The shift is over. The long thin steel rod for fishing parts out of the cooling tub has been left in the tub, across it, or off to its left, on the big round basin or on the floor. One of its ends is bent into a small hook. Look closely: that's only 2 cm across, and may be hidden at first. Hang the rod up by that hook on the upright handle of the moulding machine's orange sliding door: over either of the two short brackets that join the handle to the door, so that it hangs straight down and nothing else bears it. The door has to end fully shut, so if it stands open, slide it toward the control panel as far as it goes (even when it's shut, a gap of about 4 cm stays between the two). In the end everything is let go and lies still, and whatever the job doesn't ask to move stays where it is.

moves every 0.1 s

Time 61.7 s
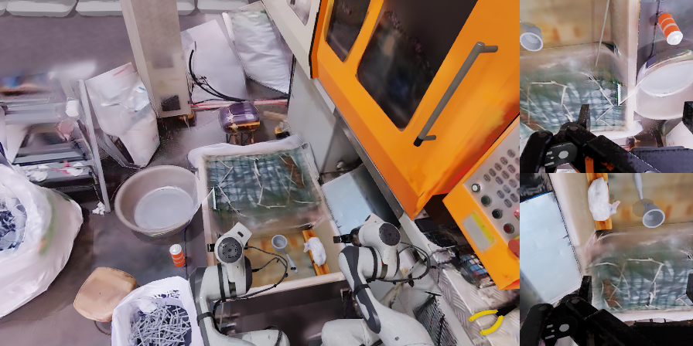C547 R606768410495588546401501486087e608721260 L485762394492586551401498487087e517724246

R500488499502500500500 L501508504499500500460
R501476497504501500500 L502516508497500501460
R501457493507502499500 L501527518492500501460
R501448491508502499500 L499531526488500501469
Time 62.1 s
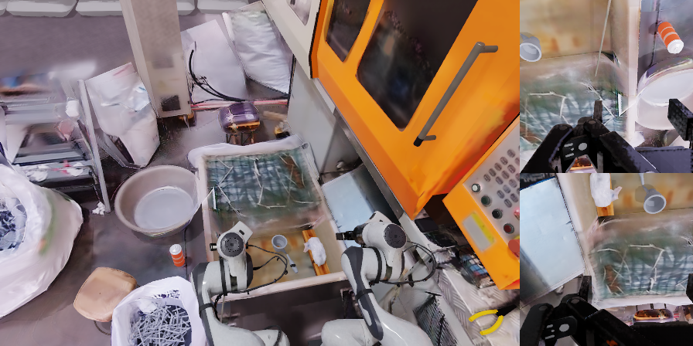C547 R606755409496584554401503487087e608725257 L485770398491590543401496487060e516717253

R502442491509503499500 L497531531486500500478
R503444492510503499500 L496528532487500500488
R502445493511502499500 L494527529488500500500
R502446491512502499500 L494527529488500500500
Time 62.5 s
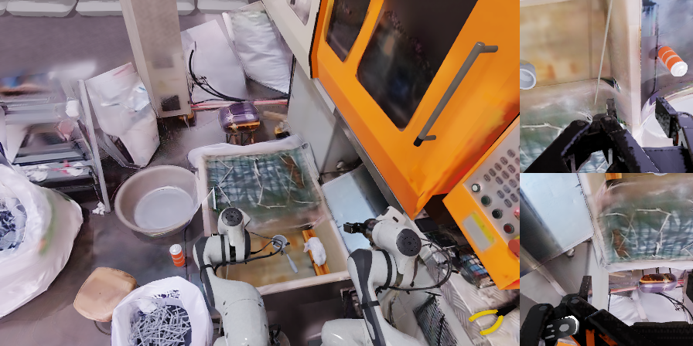C547 R607730406498574567401506491087e606731253 L483783410491596525401494489043e512701278

R502445491512503500500 L494529530489500500500
R502444492513503500500 L494528531489500500500
R502444492513504499500 L493528530490500500500
R502445492514504499500 L494528530490500499500
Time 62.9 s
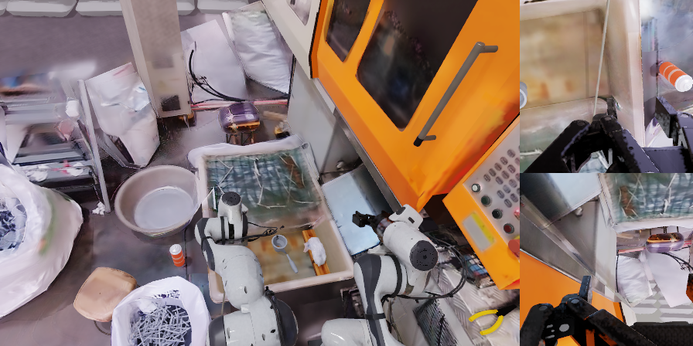C547 R608709403501562579400506496087e604734251 L480794421491599512401492490043e510695301

R502445491514504499500 L494529529491500499500
R503445492515503500500 L494529529491501499500
R503444492515503500500 L494529528492501499500
R502444491515504499500 L494529528492501498500
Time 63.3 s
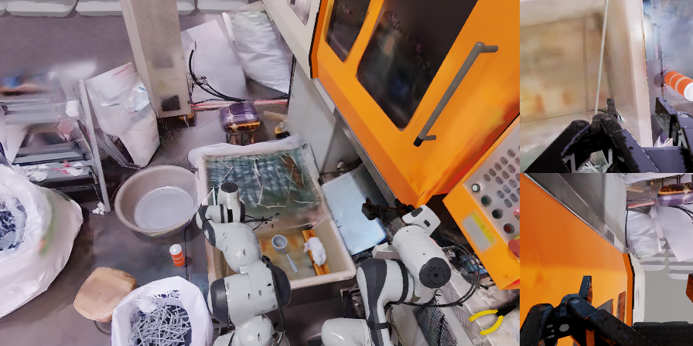C547 R609682399506540592400507503087e601735250 L478809434493600497401493492043e507698327

R502445490515505499500 L494530528493501498500
R502444491515505499500 L494531528493501498500
R503445492515504499500 L495532527494502499500
R503444492515504499500 L495532526494502499500
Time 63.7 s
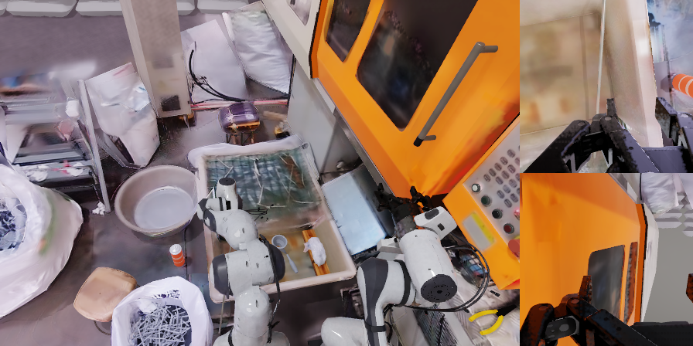C547 R610658394512518598401506511087e597734251 L475823444494599488400494494043e505705347

R502444491515504499500 L496533524495501498500
R502443490515504499500 L496534524495501498500
R502443490515504498500 L496535522496502498500
R502443490514504498500 L497535521496502498500
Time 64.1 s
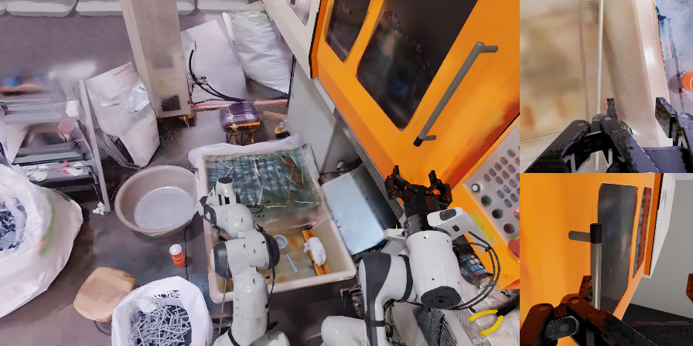C547 R611633389517495598402505517087e593730254 L473838453496598482400496497043e503717363

R501444489514504499500 L499537518496502498500
R502443488514504499500 L499538517496502498500
R502444488513504498500 L502540513497502498500
R502444489512503498500 L502540510497502498500
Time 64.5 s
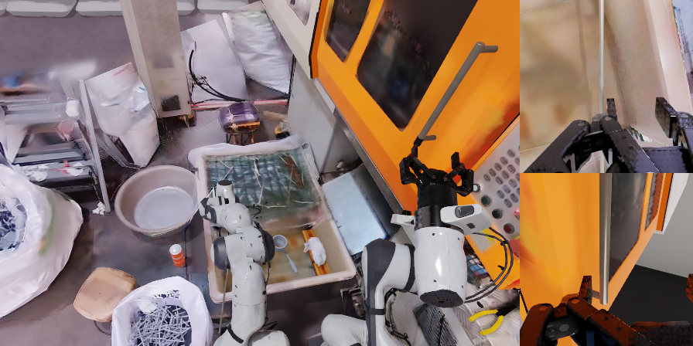C547 R612610384522475594403503523087e589723260 L473854459498597476400498500043e501729374

R501443488512503498500 L503536504497502498500
R502443487512503498500 L504532501497502498500
R502449488510502499500 L504522498
R500455490507501499500 L503515498498500499500
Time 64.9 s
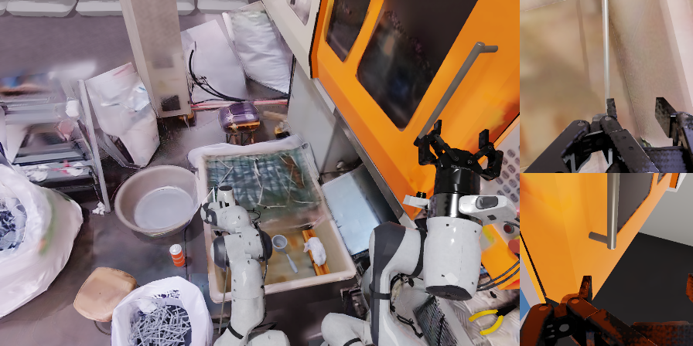C547 R612588378524460588404501526087e588716268 L475866459500596473400500502043e500738379

R500467492505501499500 L502506500
R501476494503501500500 L501502501
R501490498
R500496500
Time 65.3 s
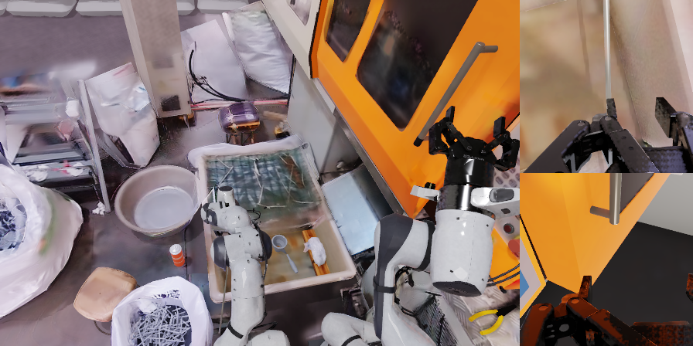C547 R613579376524456587404500527087e588712272 L475868459500596472400500502043e500739379

hold
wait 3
L505514496
L510529492
L513540491502500501500
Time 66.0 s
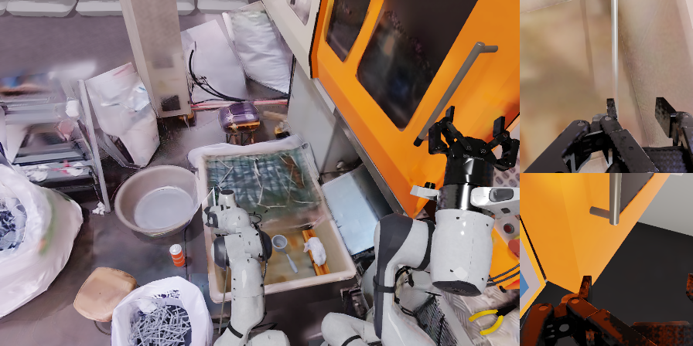C547 R613579376524456587404500527087e588712272 L478875456500596472400501502043e500741380

L512539492
L509532492
L506531493
L502528495
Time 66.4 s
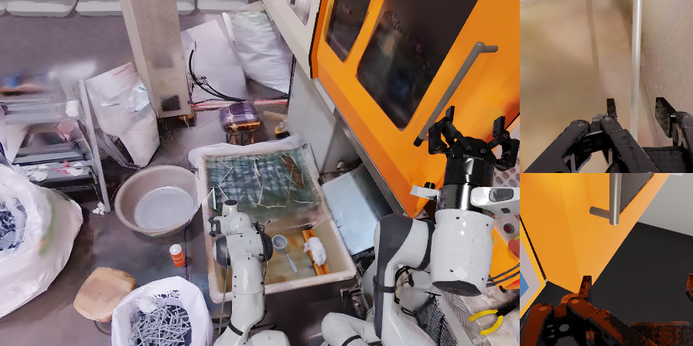C547 R613579376524457587404500527087e588712272 L481889453500596473400500502043e501746383

L501525495
L499517497
L499514498
L499508499
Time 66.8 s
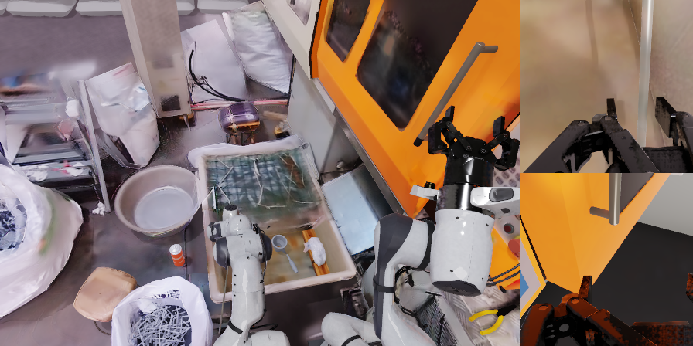C547 R613579376524456587404500527087e588712272 L482895451500596473400500502043e501750384

L500503501
hold
hold
hold
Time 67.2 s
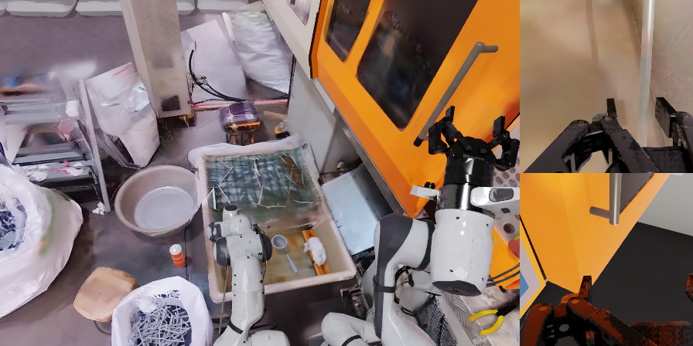C547 R613579376524456587404500527087e588712272 L482896451500596473400500502043e501750385

hold
L500499500501500500460
L500497501501500500460
L500495501500500500460
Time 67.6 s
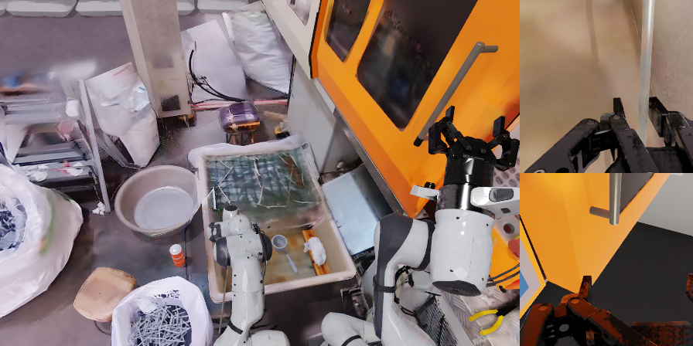C547 R613579376524456587404500527087e588712272 L482895451500596474400500502025e501750384

L500495501500500500469
L500498501500500500479
L500499500500500500488
L500500500500501500492
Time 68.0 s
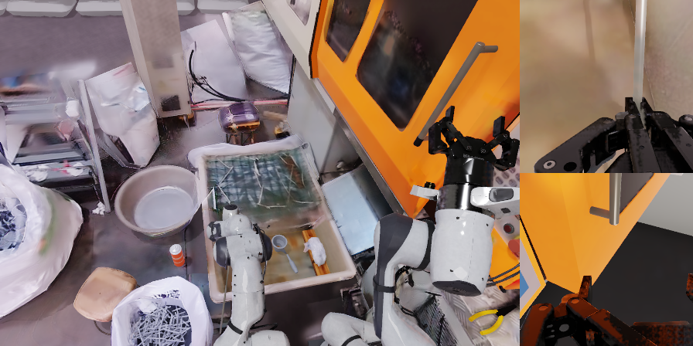C547 R613579376524456587404500527087e588712272 L481894451500596474400500502007e501749384

L500500500500501500492
L500488500500500500492
L500476500
L502456503
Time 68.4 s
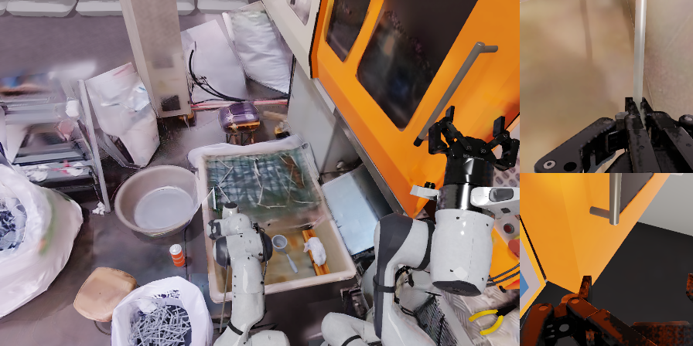C547 R613579376524456587404500527087e588712272 L482888452500597474400500502007e501745382

L503445505
L508446514501501499492
L513451521502501498492
L516455525504501497492
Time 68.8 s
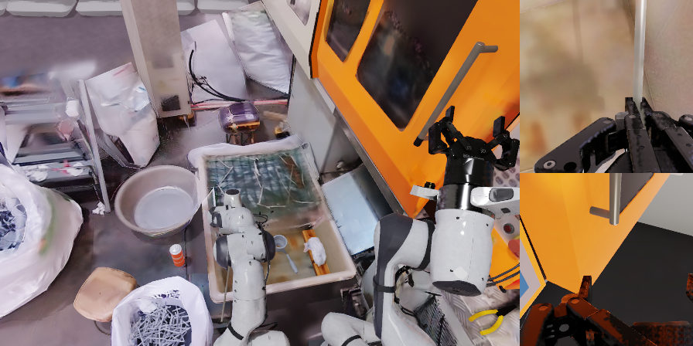C547 R613579376524456587404500527087e588712272 L486866459502597477400502503007e503734377

L517453523505501496492
L517451520507501496492
L518451519508502495492
L520452517510503495492
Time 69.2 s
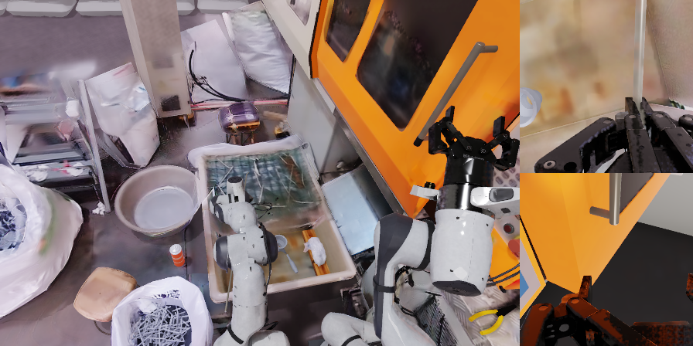C547 R613579376524456587404500527087e588712272 L492849467506599485400507505007e504727372

L521452515512503494492
L522451512513504494492
L522451510513505493492
L523451508514505493492
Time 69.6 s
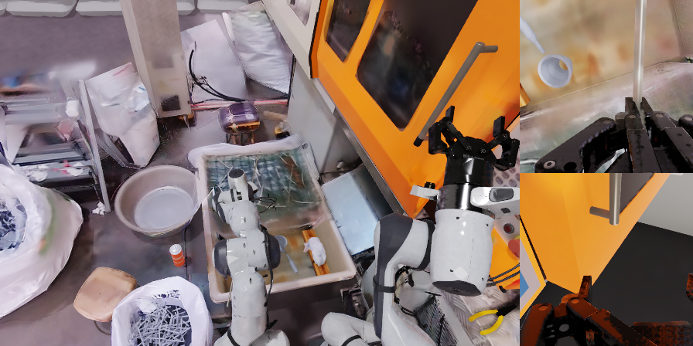C547 R613579376524456587404500527087e588712272 L503825474516599505402515515007e504715361

L524452507514505493492
L523457503513506493492
L522462501512506493492
L515473500509504495492
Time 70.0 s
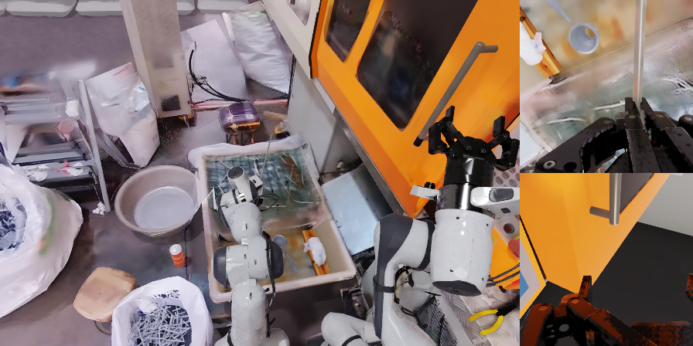C547 R613579376524456587404500527087e588712272 L512808476526594521406520526007e506707351

L511480500506503497492
L505491501503501498492
L501497502
hold
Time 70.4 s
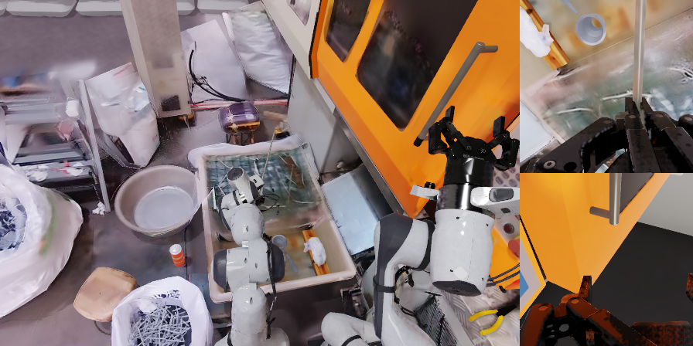C547 R613579376524456587404500527087e588712272 L514805476529593524406522528007e506705348

L501498501
L500498502
L499498501
hold
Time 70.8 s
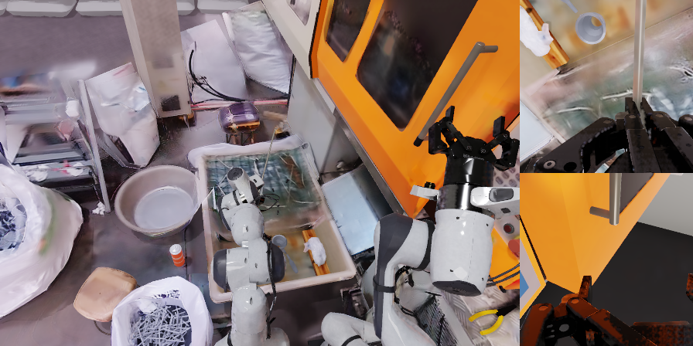C547 R613579376524456587404500527087e588712272 L514805476529593524406522528007e506705348

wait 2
L507491504501500499492
L513482509502501498492
L524467512506503497492
L528459512509504497492
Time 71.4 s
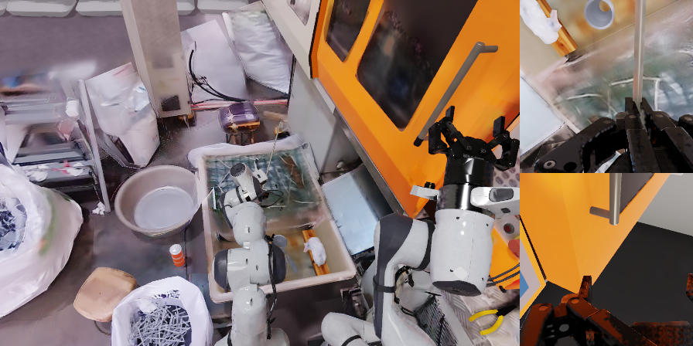C547 R613579376524456587404500527087e588712272 L521795480532590529408522532007e507704346

L531454507512506496492
L530455502513507496492
L527457496514507496492
L527456493515508496492
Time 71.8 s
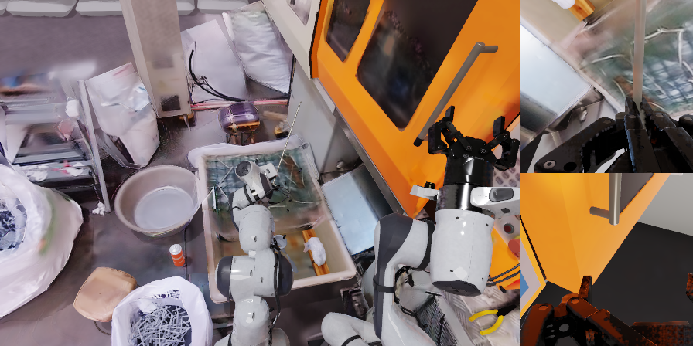C547 R613579376524456587404500527087e588712272 L534775481541581543413519546007e510700337

L527456488515508495492
L526456486515508495492
L525457482515508495492
L525457480514508494492
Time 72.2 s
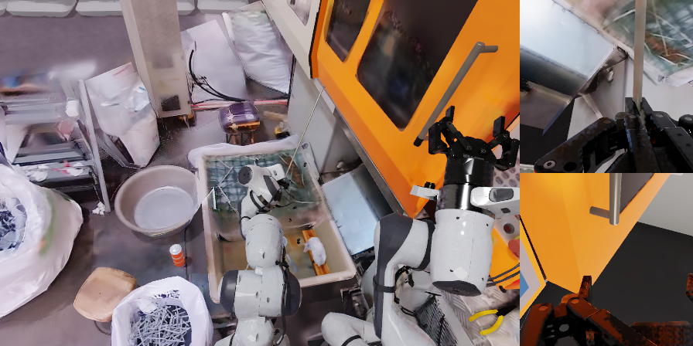C547 R613579376524456587404500527087e588712272 L545756475552567553421513560007e514696324

L525458478513507494492
L525459477513507494492
L525460475512506494492
L524461474511505494492
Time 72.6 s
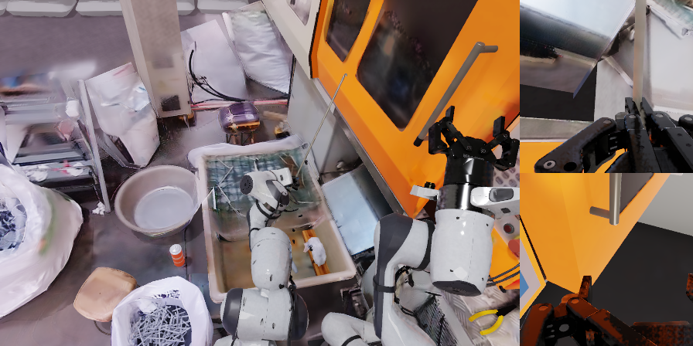C547 R613579376524456587404500527087e588712272 L555740467561553559428508569007e517695312

L524461473510504494492
L526460472510504493492
L526462472510503493492
L525462473509503494492
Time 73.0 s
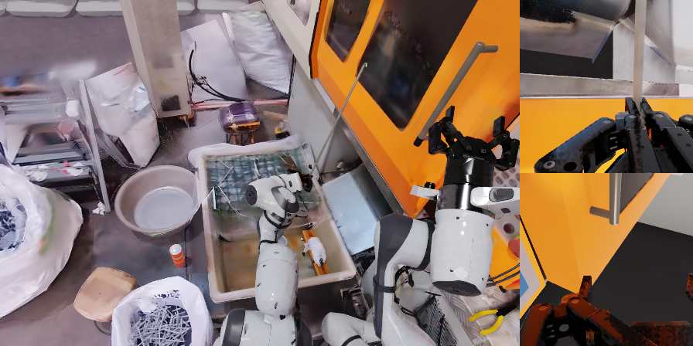C547 R613579376524456587404500527087e588712272 L568721454570536562433503574007e518696297

L526463473508502494492
L527462473507501493492
L528464474506500493492
L529464474506499494492
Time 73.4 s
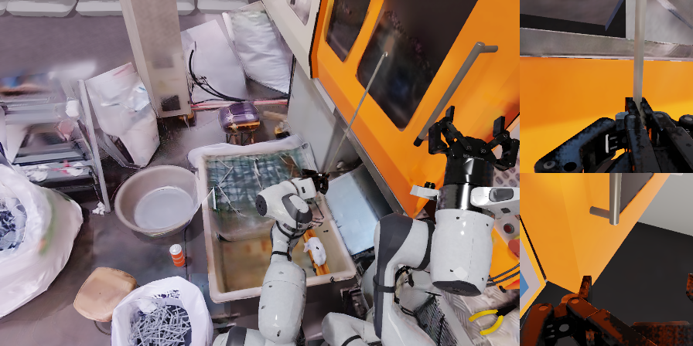C547 R613579376524456587404500527087e588712272 L580705442574523564434501576007e518698286

L530464475506499494492
L532464475505499494492
L533464478504498494492
L532464480504498494492
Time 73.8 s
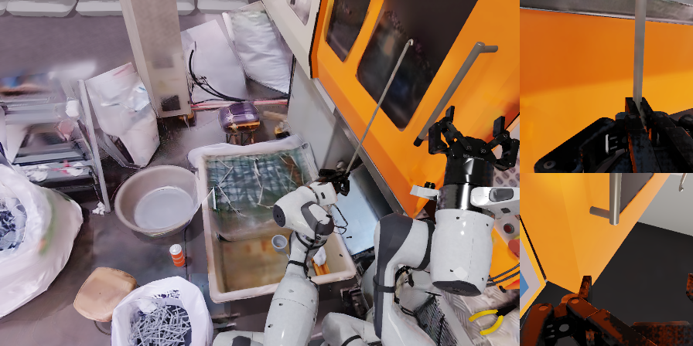C547 R613579376524456587404500527087e588712272 L594689432574512566433501575007e518700280

L535464480505498495492
L535465481505498495492
L533468485504498496492
L530473489503499497492
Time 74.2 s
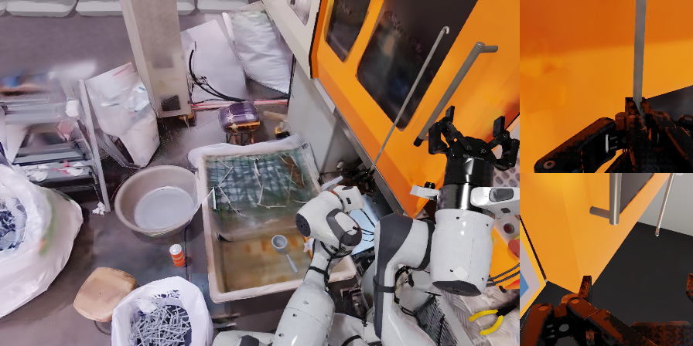C547 R613579376524456587404500527087e588712272 L608676423573503568432500574007e520701279

L522481495502500498492
L516485498501499498492
L507493500
L502497501
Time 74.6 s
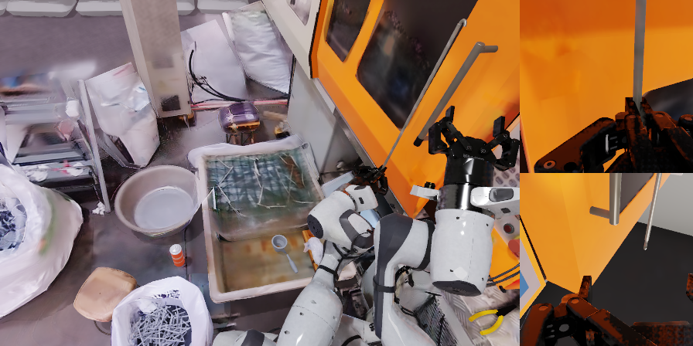C547 R613579376524456587404500527087e588712272 L614671422573500568432500573007e522700281

L498499502
L498499502
hold
hold
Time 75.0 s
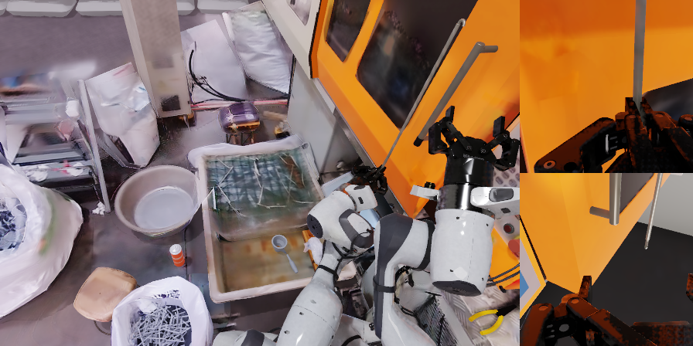C547 R613579376524456587404500527087e588712272 L614671422573500568432500573007e522700281

hold
hold
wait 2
L508503512502500501492
L515507524503499501492
